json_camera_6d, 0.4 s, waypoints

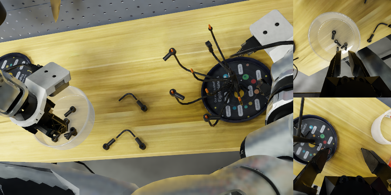R 231 -44 729, 13 -4 99, 82 -56 -13, 82. L -159 52 797, 36 37 86, 76 41 -49, 18. Camera 697, -33 -40 -85
{"right": {"position": [0.231, -0.044, 0.729], "rotation": [-0.563, -0.826, 0.044, 0.816, -0.563, -0.130], "gripper": 0.082}, "left": {"position": [-0.159, 0.052, 0.797], "rotation": [0.538, -0.832, 0.134, 0.764, 0.415, -0.494], "gripper": 0.018}}

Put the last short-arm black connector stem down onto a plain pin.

{"right": {"position": [0.233, -0.041, 0.730], "rotation": [-0.555, -0.830, 0.060, 0.819, -0.558, -0.136], "gripper": 0.082}, "left": {"position": [-0.156, 0.033, 0.797], "rotation": [0.400, -0.894, -0.203, 0.745, 0.446, -0.496], "gripper": 0.018}}
